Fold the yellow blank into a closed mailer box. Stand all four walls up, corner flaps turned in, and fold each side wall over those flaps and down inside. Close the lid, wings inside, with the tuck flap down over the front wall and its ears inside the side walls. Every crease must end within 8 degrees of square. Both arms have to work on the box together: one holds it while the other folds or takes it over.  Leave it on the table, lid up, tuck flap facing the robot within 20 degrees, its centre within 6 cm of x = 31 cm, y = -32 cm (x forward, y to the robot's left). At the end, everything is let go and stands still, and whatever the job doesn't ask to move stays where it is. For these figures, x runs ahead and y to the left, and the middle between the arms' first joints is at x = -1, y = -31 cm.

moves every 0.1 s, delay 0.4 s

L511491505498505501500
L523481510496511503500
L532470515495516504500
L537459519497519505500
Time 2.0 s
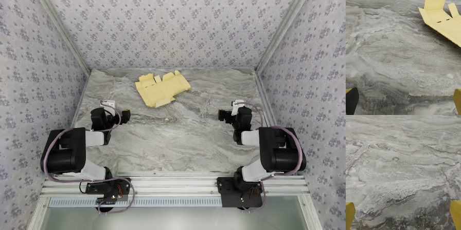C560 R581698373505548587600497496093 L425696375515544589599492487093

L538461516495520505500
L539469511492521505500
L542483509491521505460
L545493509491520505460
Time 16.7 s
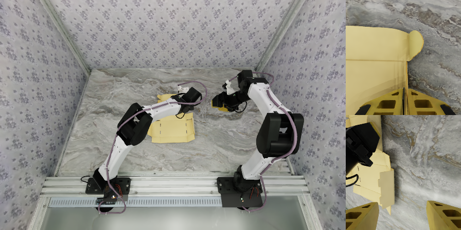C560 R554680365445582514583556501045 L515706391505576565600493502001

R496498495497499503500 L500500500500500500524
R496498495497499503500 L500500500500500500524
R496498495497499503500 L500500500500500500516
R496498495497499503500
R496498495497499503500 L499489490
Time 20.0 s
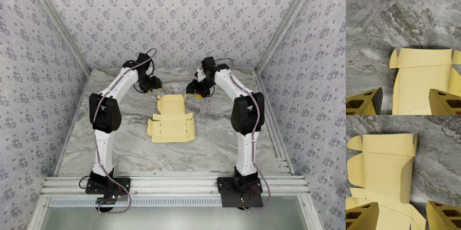C560 R525688391452587514588548504045 L474687402533591526593464507045

R498508511500505494500 L507508494497506496500
R499508510500505495500 L507509495497505496500
R499508510501505495500 L507508496497505496500
R498508509500504495500 L507509496498505496500
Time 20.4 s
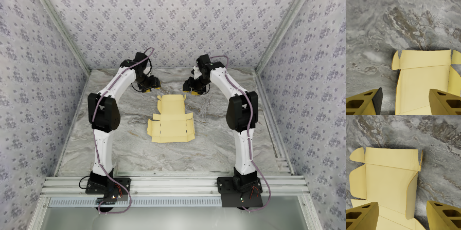C560 R521688397454587516589546504045 L474687402536590525592462505045

R499508509501504495500 L507509496498505496500
R500507507501504495500 L507507496498505496500
R503507505500504495500 L508503496498505496500
R503506505500504496500 L507502496498505496500
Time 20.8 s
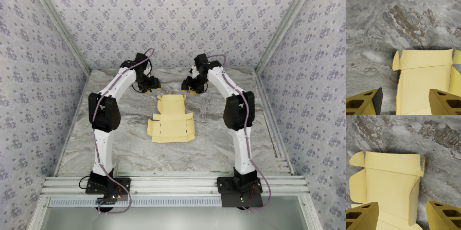C560 R520689399455588516589545503045 L474688402536590525592462505045

R504506505501504496500 L507502496498505496500
R504506504501504496500 L507502496498505496500
R504506504500504496500 L507502496498505496500
R504506504500504496500 L507502496498505496500
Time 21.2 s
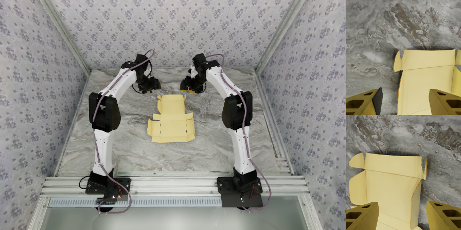C560 R518690400456588516590544503045 L474690402536590524592462506045

R504506504501504496500 L507502496498505496500
R504506505501504496500 L506501497498504496500
R504506504501504496500 L505499498499503497500
R504506504501504496500 L502497499
R503506504501504496500 L501496499
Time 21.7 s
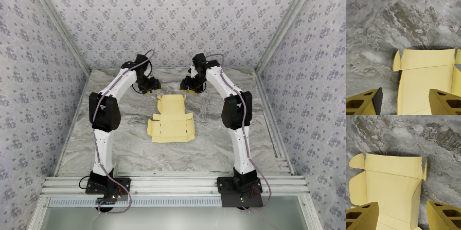C560 R518690400456588516590544503045 L474690402537590523592461505045

R504506504501504496500 L501496500
R504506504501504496500 L500496500
R503506504501504496500 L500496500
R503506504501504496500 L500496500
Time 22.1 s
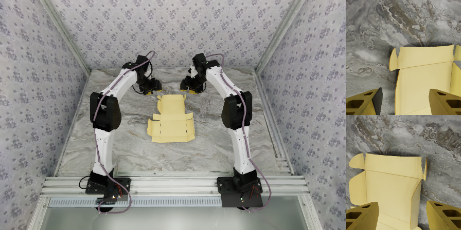C560 R518690400456588516590544503045 L476691401539590521591459503045

R503506504501504496500 L500496500
R503506504501504496500 L500496500
R503506504501504497500 L500496500
R503505504500503497500 L500496500
R502505503 L500496500
R502504503 L500496500
R501503503 L500497500
R501503503 L500496500
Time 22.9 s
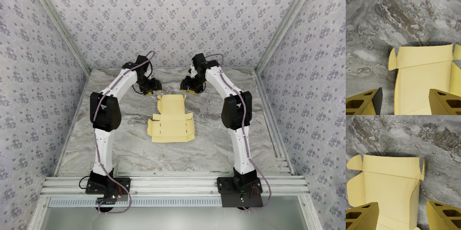C560 R519690400458589517591542502045 L476691401540589521591459503045

R501503503 L500497500
R501503503 L500497500
R501502503 L500497500
R501512505 L500508502
R500522507 L501519504
R499531509 L501529506
R499538511 L502540506
R499530509 L501535503
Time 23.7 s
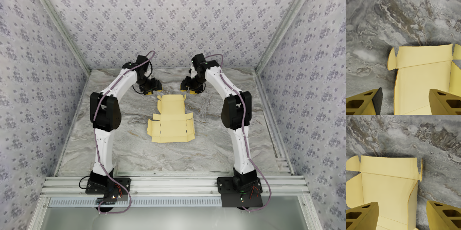C560 R519691400459590517591541501045 L476691401540589521591459502045

R499522510503501500500 L501529503
R499516510504501501500 L502521504
R498515510504501501500 L502520505
R498518509503501500500 L501524503
